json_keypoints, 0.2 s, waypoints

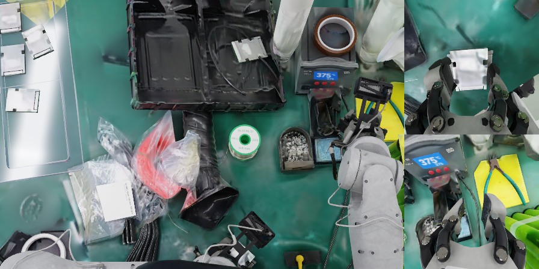R 548 -320 98, 68 -10 -73, -14 -99 0, 30. L 218 -80 32, 25 -21 -95, -64 -77 0, 55. Camera 180 -13 1294, 24 2 -97, 10 -99 0
{"right": {"points": [466.4, -308.2, 185.3, 551.2, -295.2, 97.6, 544.0, -345.1, 97.7]}, "left": {"points": [187.9, -54.8, 145.5, 193.5, -108.6, 32.1, 241.6, -51.2, 31.9]}}

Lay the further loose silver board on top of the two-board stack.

{"right": {"points": [466.0, -307.7, 185.7, 550.8, -294.8, 98.1, 543.8, -344.1, 98.2]}, "left": {"points": [188.2, -55.2, 145.6, 188.0, -115.9, 32.2, 247.4, -44.9, 31.9]}}
